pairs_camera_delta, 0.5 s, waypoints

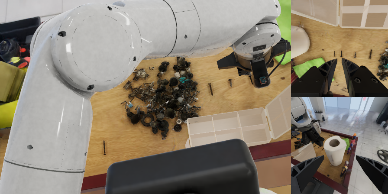R 453 -60 650, -31 -39 87, 84 -53 7, 89. L 248 -62 883, 28 27 92, -94 25 21, 22. Camera 869, -16 -40 -90

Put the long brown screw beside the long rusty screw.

L: position x=-172 y=-7 z=+34 rotation rx=+2.0 ry=-8.9 rz=+3.8 grip=+1
